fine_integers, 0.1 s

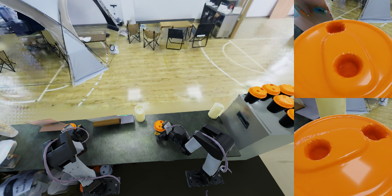R 315 -87 43, 71 61 -36, 65 -76 -1, 94. L 345 574 46, 68 63 -37, 68 -74 0, 93. Camera -61 28 850, 65 -3 -76, -7 -100 -2
31471,-8747,4346,-21708,-7867,-14797,9354,34491,57441,4604,-21510,-8330,-14561,9321

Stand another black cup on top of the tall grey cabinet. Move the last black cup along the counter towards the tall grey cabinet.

31475,-8752,4345,-21713,-7857,-14798,9131,34481,57463,4619,-21510,-8328,-14560,9134
